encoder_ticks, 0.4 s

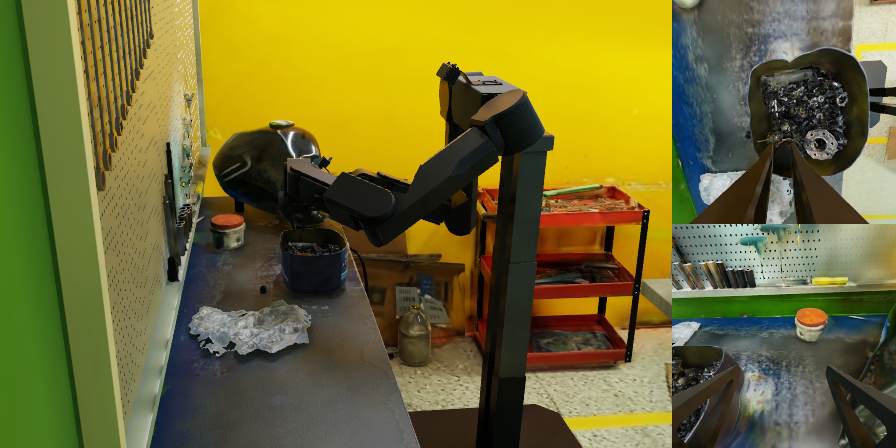R joints 2 4 -1 -113 -6 0 42, 443 -215 160, 94 3 -35, 2 -100 -3, 99. L joints 58 -12 -59 71 60 -46 -87, 477 -3 162, 1 -24 -97, -100 4 -2, 19. Camera 552 1791 824, -9 -94 -34, -100 10 0
2074,2093,2032,757,1977,2043,2523,99,2708,1909,1372,2851,2725,1528,1062,19

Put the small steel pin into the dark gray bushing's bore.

2074,2093,2032,757,1977,2043,2523,99,2797,1982,1228,2711,2731,1372,1111,19
